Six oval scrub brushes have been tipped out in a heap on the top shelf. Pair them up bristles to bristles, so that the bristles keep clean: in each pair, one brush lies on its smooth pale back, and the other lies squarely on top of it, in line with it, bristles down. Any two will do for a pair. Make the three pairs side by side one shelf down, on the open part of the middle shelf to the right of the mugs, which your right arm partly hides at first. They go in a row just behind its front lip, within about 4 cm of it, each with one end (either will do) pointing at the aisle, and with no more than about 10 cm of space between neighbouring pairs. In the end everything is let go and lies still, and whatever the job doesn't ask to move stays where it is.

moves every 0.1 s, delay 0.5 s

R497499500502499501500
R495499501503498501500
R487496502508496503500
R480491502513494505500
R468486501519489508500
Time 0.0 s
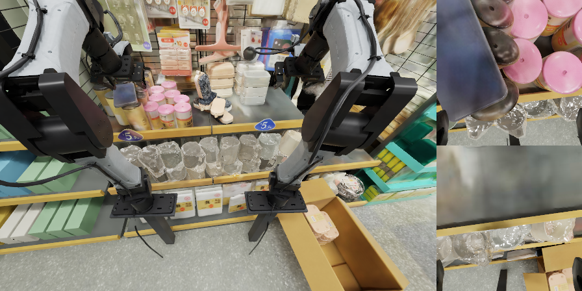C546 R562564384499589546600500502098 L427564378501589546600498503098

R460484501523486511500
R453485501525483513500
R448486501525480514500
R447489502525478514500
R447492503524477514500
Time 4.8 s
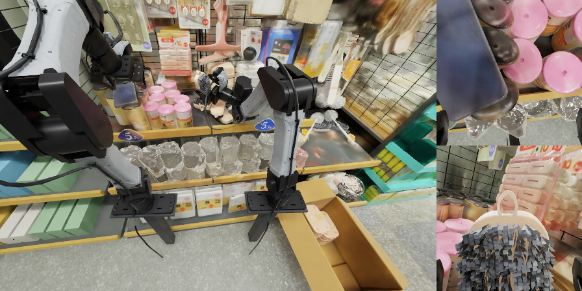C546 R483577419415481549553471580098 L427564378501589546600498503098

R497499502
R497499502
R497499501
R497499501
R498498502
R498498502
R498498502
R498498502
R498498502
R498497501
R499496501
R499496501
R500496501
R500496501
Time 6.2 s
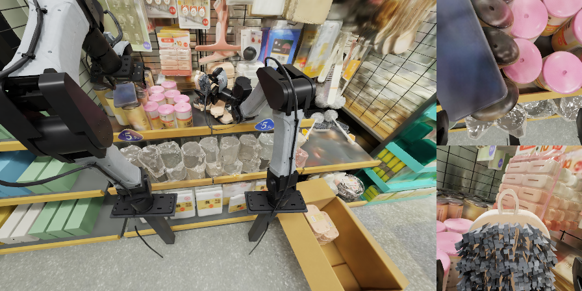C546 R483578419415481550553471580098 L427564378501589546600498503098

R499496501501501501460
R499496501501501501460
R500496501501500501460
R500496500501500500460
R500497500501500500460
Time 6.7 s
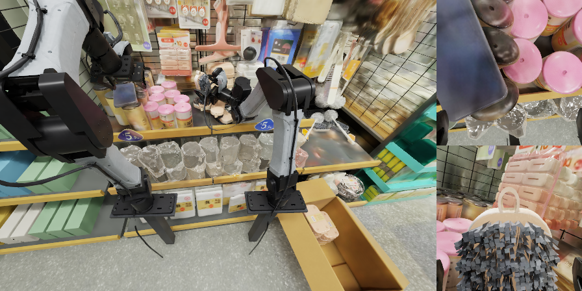C546 R483578419416481550554471579098 L427564378501589546600498503098

R500497500501500500460
R500497500501500500460
R500497500501500500460
R501484498503500501490
R502471495505500502490
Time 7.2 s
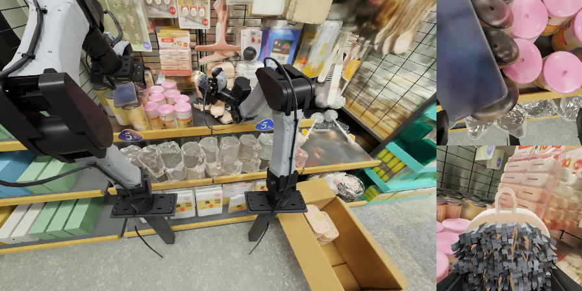C546 R483578419416480551554471579051 L427564378501589546600498503098

R503457495505500502490
R503444494505500502490
R510425493506502502490
R518413492507504502490
R538413492505510499490
R554418494503515496490
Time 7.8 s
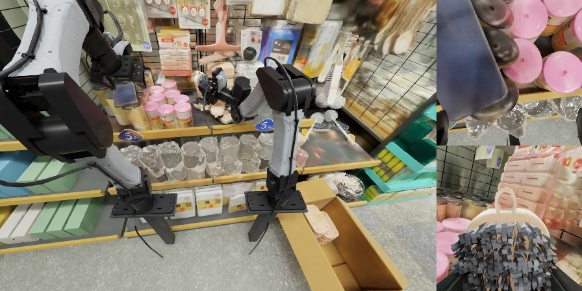C546 R482578419416483551554473580051 L427564378501589546600498503098

R571435496501521494490
R576447496502523492490
R577467495500523491490
R577479496500523490490
R576489495499523490490
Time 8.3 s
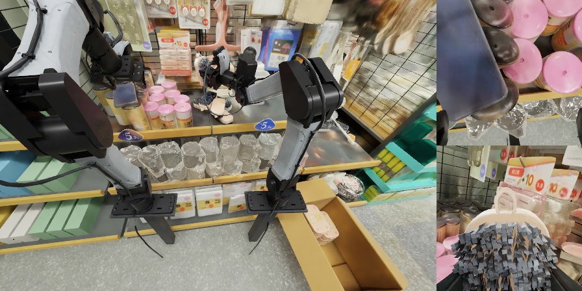C546 R489558418418493557557477579051 L427564378501589546600498503098

R575493494498523490490
R574497493498522490490
R573500493497522489490
R573507494495521490490
R573512496493521490490
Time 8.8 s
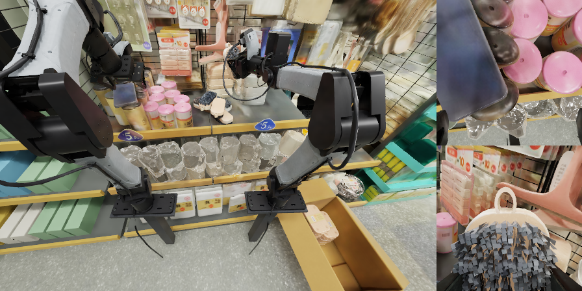C546 R520554417440513579575477561051 L427564378501589546600498503098

R574515497492520490490
R574518498491519491490
R574519498490518492490
R574521496489517492490
R574518495489516492490
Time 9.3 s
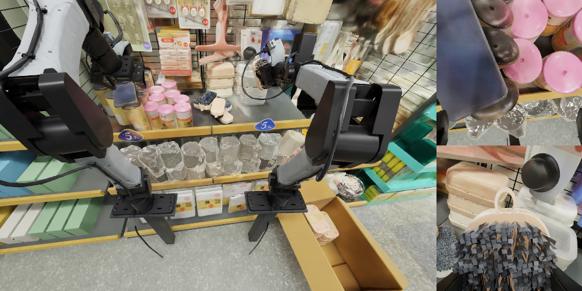C546 R550565416469534589588476541051 L427564378501589546600498503098

R574517495489515493490
R574519495489514494490
R575521494488513494490
R575523493488512495490
R575524493488511495490
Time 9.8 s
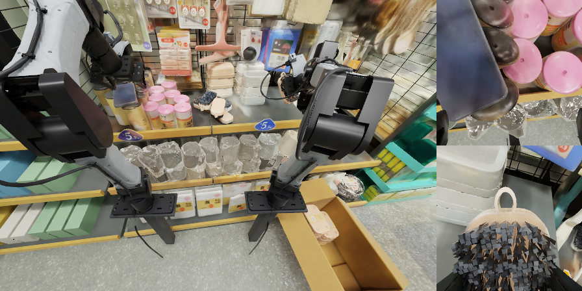C546 R580579413496555584594475521051 L427564378501589546600498503098

R574526493487509496490
R574527493487508497490
R573529493487506497490
R573530493487505498490
R571534493487503498490
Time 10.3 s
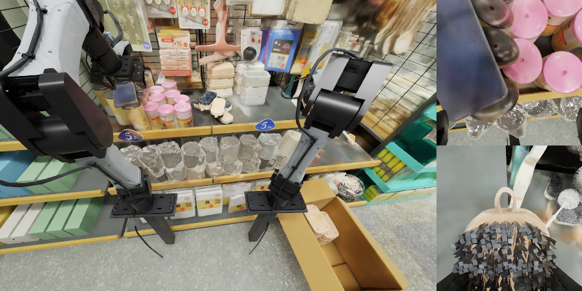C546 R610593411513572568596475508051 L427564378501589546600498503098

R571537493488502498490
R566544493489500498490
R562549493490499497490
R554555493491498497490
R549559494491498498490
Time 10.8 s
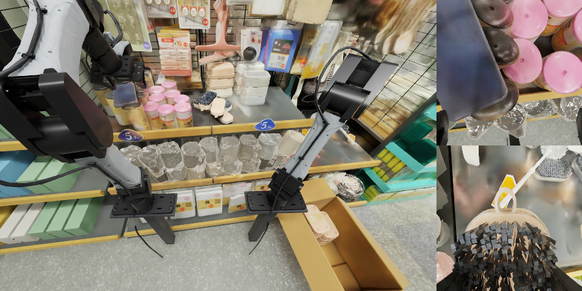C546 R638610408517586548597478505051 L427564378501589546600498503098

R540560493493498499490
R534559494495498499490
R524548494497499499490
R519538496
R515522498
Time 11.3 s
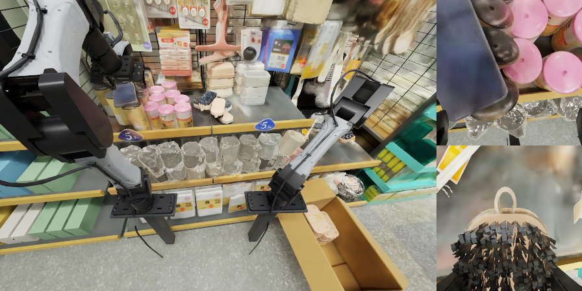C546 R661635407517593534597479509051 L427564378501589546600498503098

R513512499502500498490
R511503498502501498490
R511498497502501498490
R509497497
R508497497
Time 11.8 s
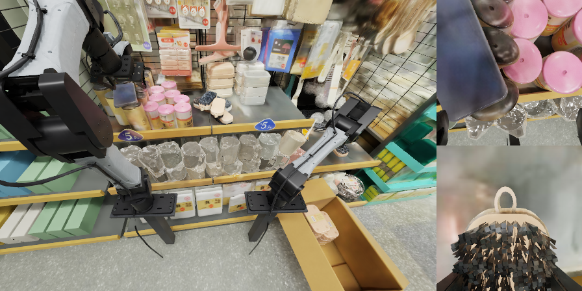C546 R667658405515595527597481513051 L427564378501589546600498503098

R508497497
R508497497
R508497497
R508497497
R508497497
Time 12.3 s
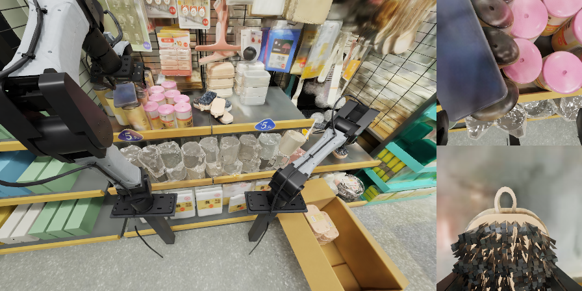C546 R668660406516595527597480513051 L427564378501589546600498503098

R508497497
R508497497
R508497497
R508497497
R507497497
R505498499
hold
R500499502
R499500502
R499500501
R498501501
R499501502
R498501501
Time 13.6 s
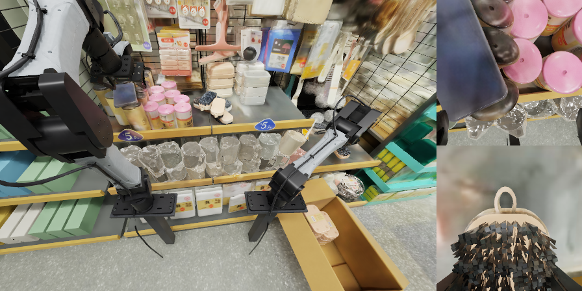C546 R670659405518594528597478512051 L427564378501589546600498503098

R498501501
R498501501
R498501501
R503509505503500502490
R509517509505500502490
R508529509505500503490
R503537506504500504490
R498531504503500504490
R497521504503500503490
R498506505503500502490
R500498506503500501490
R500496505503500501490
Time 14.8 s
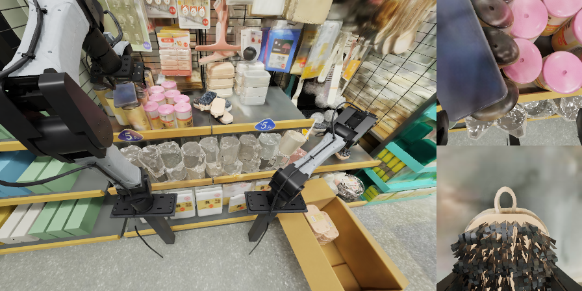C546 R674666407519593530597477511051 L427564378501589546600498503098

R497499504503500502490
R496501503502500503490
R496501503502500503490
R496501502502500503490
R495502502502500503490
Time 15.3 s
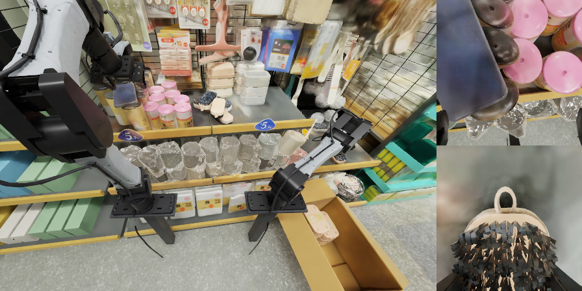C546 R675671407519593531597477511051 L427564378501589546600498503098

R495501502502500503490
R495502501502500503490
R495502501502500503490
R495502501502500503490
R494502501502500503490
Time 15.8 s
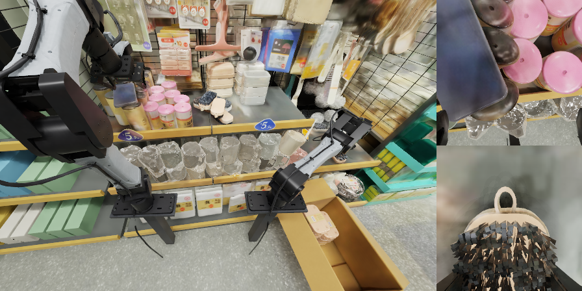C546 R675671407519593532597477511051 L427564378501589546600498503098

R492506502502500503490
R490510501501500503490
R491507500500500503490
R490506500500500504490
R490506499500500504529
R490506500500500504529
R490506499500500504523
R491504500500500503500
R491504500500500503500
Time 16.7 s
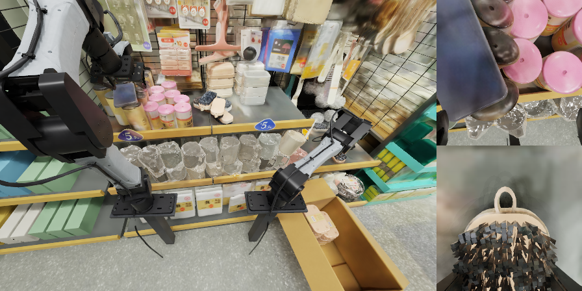C546 R675672408519592533596476510051 L427564378501589546600498503098

R492502501
R498477505503500500500
R503455508505500497500
R500442505505500497500
R499429504505500496500
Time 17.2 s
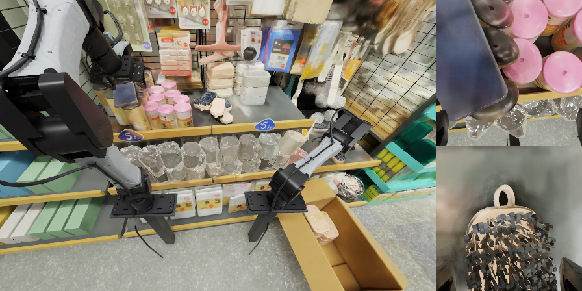C546 R674674407518593532597477511079 L427564378501589546600498503098

R492421498505501496500
R485421492504501498500
R473423482503503499500
R464425475503504499500
R456428470503506499500
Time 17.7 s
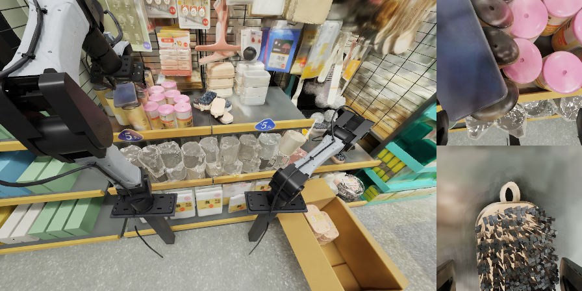C546 R673666407519593533597477511079 L427564378501589546600498503098

R454430468503508498500
R448435470502511499505
R444441473502513499505
R438447477501516500500
R431451482501516501500
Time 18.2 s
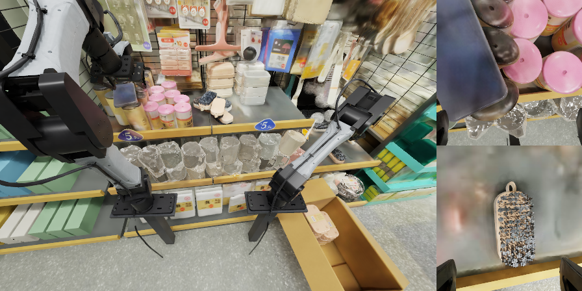C546 R662640399521592534597475508079 L427564378501589546600498503098

R429454485501517501500
R430456484502518500500
R431458484502519499500
R431460484503519499500
R432462485504518499500
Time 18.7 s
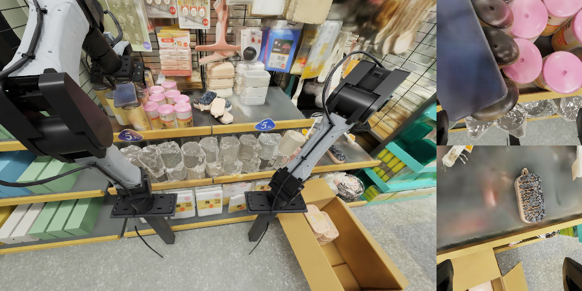C546 R640616388526591533597475494083 L427564378501589546600498503098

R432463485506517499500
R433464485507515498500
R434465485508513498500
R436467486510510499500
R438466488511509499500
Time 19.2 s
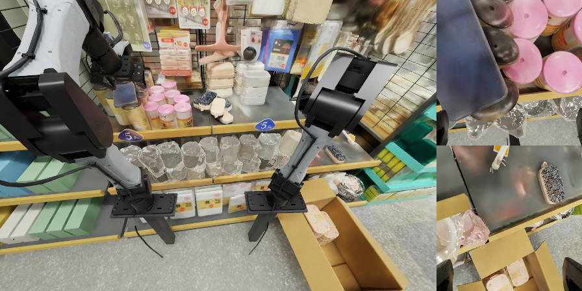C546 R611598385531590531594475478083 L427564378501589546600498503098

R439464491514506499500
R439460495516504500500
R439464499516502501500
R438469503515500502500
R436478507514500503500
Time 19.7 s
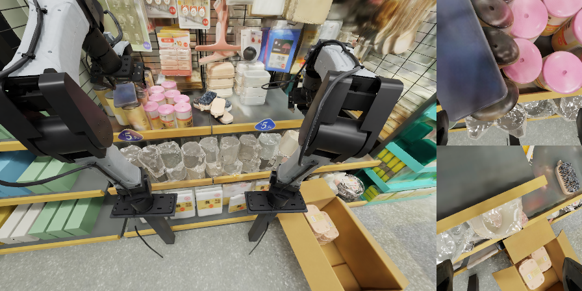C546 R580585381532588535593477473083 L427564378501589546600498503098

R434485511512499503500
R433492513511500504500
R433493514513500506500
R434497518514501507500
R435503520513501507500
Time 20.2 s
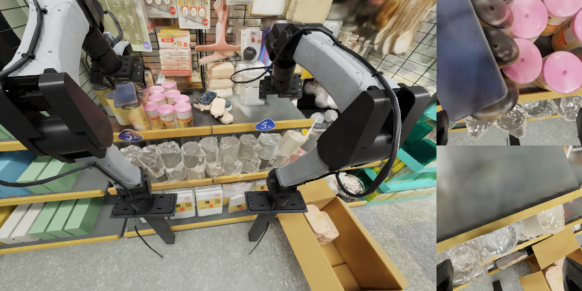C546 R549573383525582552597483480083 L427564378501589546600498503098

R442512522510502506500
R449519522509503505500
R465521519507504504500
R478524516505503502500
R493522509503503499500
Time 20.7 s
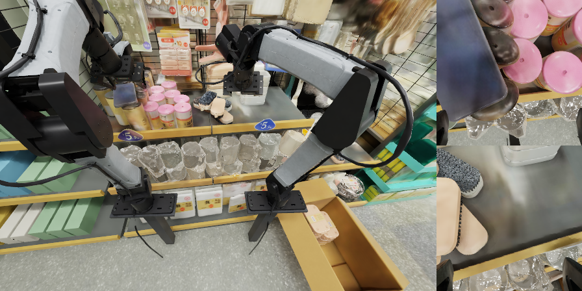C546 R518575391513576563599494488083 L427564378501589546600498503098

R501522503501502496500
R505515499500502496500
R506509498501502496500
R506506497501502496500
R506506497501502496500
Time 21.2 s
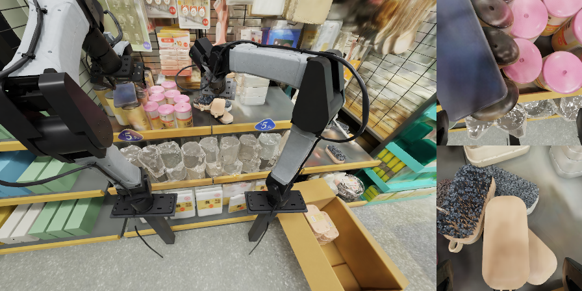C546 R501583400506572569599504487083 L427564378501589546600498503098

R506506497501502496500
R506506497500502497500
R506506497500502497500
R505505497500502497500
R505505497500502497500
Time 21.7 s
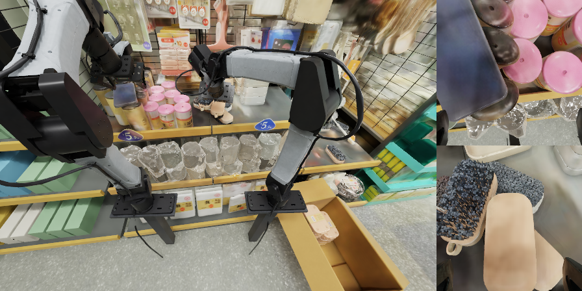C546 R501586401507572569599503487083 L427564378501589546600498503098

R505505497501502497500
R505505497501502497500
R506505497500502497500
R506506497500502497500
R505505497500502497500
R505513497500502497500
R504520497500502497500
R505532499500502496500
R506539501499502496500
R508541503499502495500
R509539503498501495500
R511531503499501495500
R510526503499501495500
R508520500498500495500
R508516499498500495500
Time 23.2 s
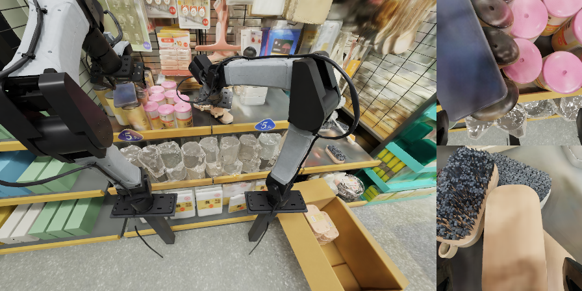C546 R499595402506571570599504487083 L427564378501589546600498503098

R508512498498500496460
R507510497499501497460
R507510496499501497460
R506510496498501497460
R507510495498501497460
